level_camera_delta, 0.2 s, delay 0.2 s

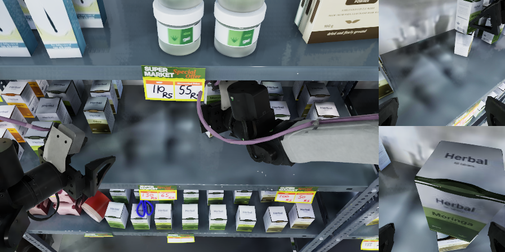R 68 516 496, -32 42 85, 93 -1 36, 86. L -191 482 329, 55 32 77, 81 0 -58, 77. Camera 672, 0 77 63, 100 0 0

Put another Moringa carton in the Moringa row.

R502506528498529498501 L500500500500500500501
